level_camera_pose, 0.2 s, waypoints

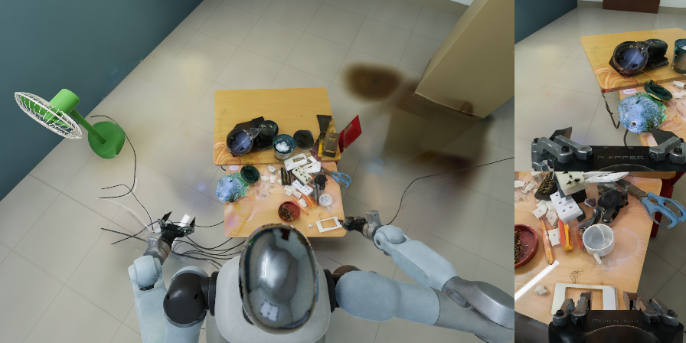R 399 1272 307, -28 85 44, 93 13 33, 42. L -309 1113 290, 19 59 79, 97 0 -23, 104. Camera 1358, 0 92 40, 100 0 0
R600818327472585544593513533042 L423778322519559579597500477104

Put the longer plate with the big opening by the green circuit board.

R593814334473585545593512534045
